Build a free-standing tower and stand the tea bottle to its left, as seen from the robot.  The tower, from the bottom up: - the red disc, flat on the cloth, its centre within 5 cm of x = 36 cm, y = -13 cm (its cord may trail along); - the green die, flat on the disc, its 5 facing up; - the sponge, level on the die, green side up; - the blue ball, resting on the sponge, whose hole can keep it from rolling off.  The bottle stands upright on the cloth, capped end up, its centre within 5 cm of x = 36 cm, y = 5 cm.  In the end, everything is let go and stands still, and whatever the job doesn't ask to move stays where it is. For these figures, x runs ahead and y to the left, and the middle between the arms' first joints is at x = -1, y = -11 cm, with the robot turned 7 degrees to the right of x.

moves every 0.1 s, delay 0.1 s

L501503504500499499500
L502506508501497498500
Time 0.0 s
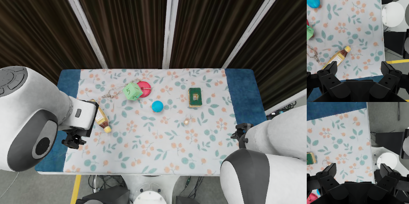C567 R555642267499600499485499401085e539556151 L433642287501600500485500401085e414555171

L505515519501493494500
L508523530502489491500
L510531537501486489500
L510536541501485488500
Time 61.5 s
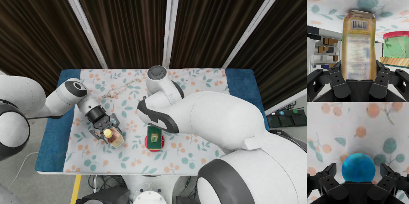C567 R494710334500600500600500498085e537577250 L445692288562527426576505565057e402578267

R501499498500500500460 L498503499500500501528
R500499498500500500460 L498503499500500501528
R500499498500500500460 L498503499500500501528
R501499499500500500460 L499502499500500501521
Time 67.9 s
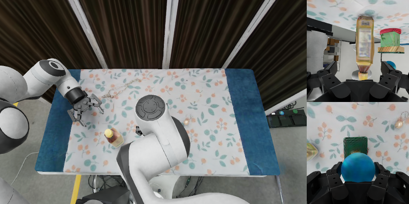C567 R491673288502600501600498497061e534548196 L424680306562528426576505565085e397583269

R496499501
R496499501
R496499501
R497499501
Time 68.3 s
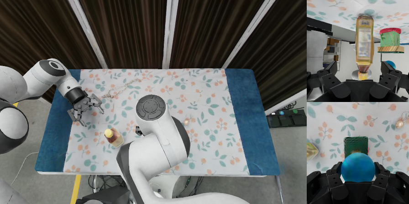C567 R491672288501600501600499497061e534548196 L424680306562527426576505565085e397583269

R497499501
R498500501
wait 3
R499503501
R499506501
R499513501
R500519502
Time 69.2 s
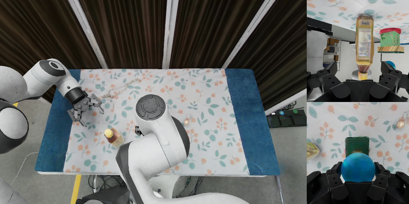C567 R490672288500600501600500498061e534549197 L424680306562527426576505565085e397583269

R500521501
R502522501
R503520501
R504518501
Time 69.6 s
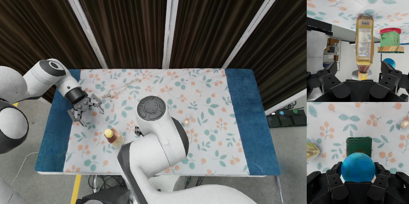C567 R489677288499600500600501498061e534549200 L424680306562527426576505565085e397583269

R504516501
R505514501
R505513501
R505513501
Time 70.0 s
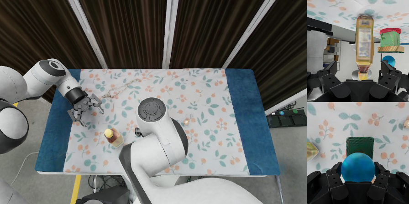C567 R489679288499600500600501499061e534549202 L424680306562527426576505565085e397583269

R505512501
R505510501
R505508501
R505507502
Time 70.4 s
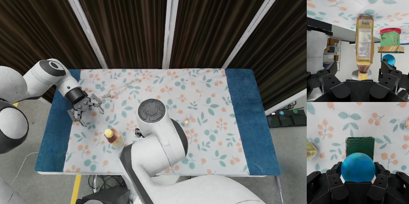C567 R489681288499600500600501499061e534550203 L424680306562527426576505565085e397583269

R505506502
R505506501
R504505501
R504504501
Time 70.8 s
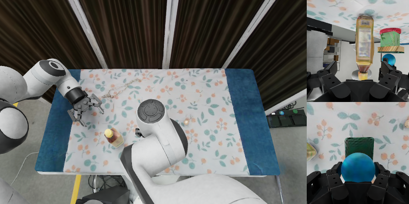C567 R489681288499600500600501499061e534550204 L424680306562527426576505565085e397583269

R504504501
R504504501
R504504501
R504504501
R503503501
R502502500
hold
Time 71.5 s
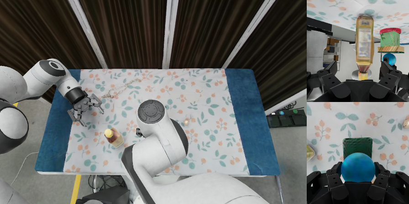C567 R490682289500600501600500498061e534550204 L424680306562527426576505565085e397583269

hold
hold
R500500500500500500524
R500500500500500500524
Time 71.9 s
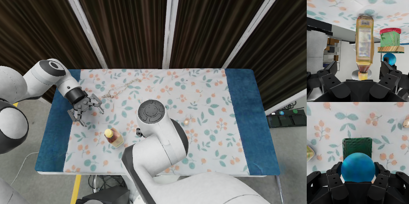C567 R490682289500600501600500498061e534550205 L424680306562527426576505565085e397583269

R500500500500500500524
R500500500500500500518
R500500500500500500510
hold
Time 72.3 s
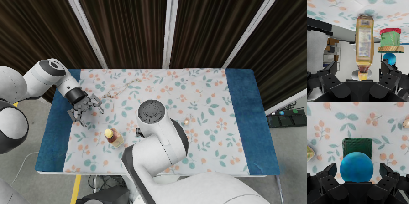C567 R490682289500600501600500498085e534550204 L424680306562527426576505565085e397583269

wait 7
R500496500
R500491500
R500479500
R500466500
R503450499
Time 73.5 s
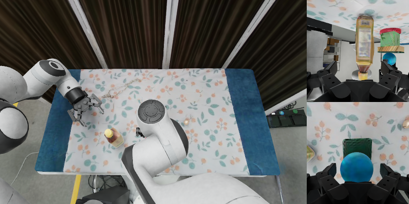C567 R490680289500600502600500497085e534549202 L424680306562527426576505565085e397583269

R506438496
R509436495
R513438494
R513451493497498501500
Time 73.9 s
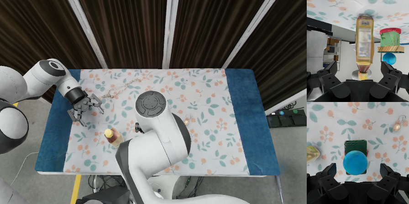C567 R492665290502600503600498496085e534548193 L424680306562527426576505565085e397583269

R512464492497498502500
R506478492496498502500
R502487492496498503500
R498491492496498503500
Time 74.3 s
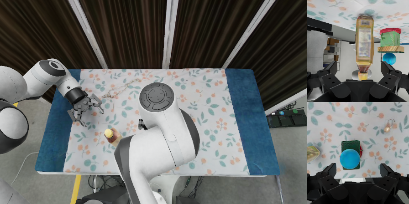C567 R496658290503600504600497495085e535548186 L424680306562527426576505565085e397583269

R497493492496497503500
R497493492496497503500
R497493492496497503500
R497493492496498503500
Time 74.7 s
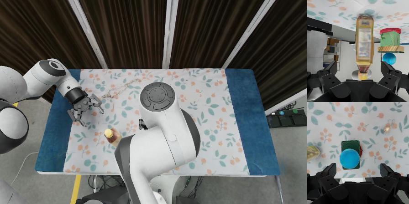C567 R496658290502600504600498496085e535548186 L424680306562527426576505565085e397583269

R498493492496498502500
R498493492496498502500
R498493492496498502500
R497492493497498502500
R497492493497498503500
R497492494497498503500
R497493495497498502500
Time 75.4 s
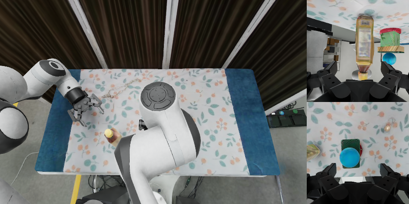C567 R496658290502600502600498496085e535548186 L424680306562527426576505565085e397583269

R498493495498498502500
R497494495498498502500
R497494496498498502500
R497494495498499502500
R497494495498499502500
R497494495498499502500
R497494495498499502500
R497494495498499502500
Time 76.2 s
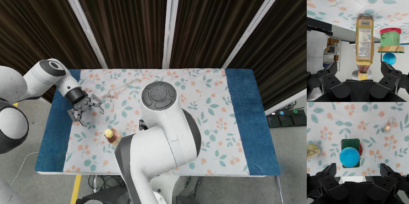C567 R496658289502600502600499496085e535548185 L424680306562527426576505565085e397583269

R497494496
R497495498
R498497499
hold
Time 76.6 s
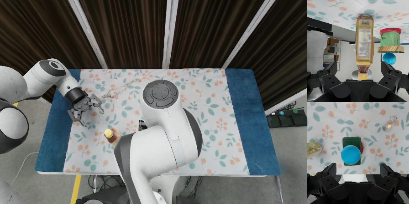C567 R495656288500600501600500497085e535548185 L424680306562527426576505565085e397583269

hold
hold
hold
hold
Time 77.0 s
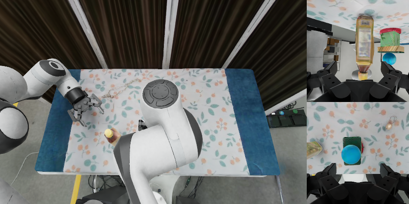C567 R495656288500600501600500497085e535548184 L424680306562527426576505565085e397583269

hold
hold
hold
hold
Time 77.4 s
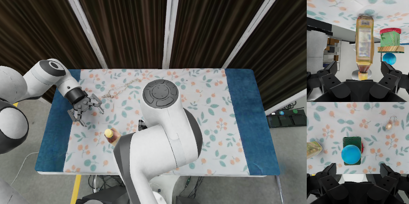C567 R495656288500600501600500497085e535548184 L424680306562527426576505565085e397583269

hold
hold
hold
hold
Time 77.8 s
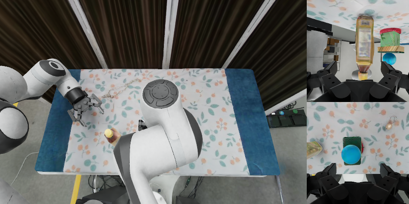C567 R495656288500600501600500497085e535548184 L424680306562527426576505565085e397583269

done
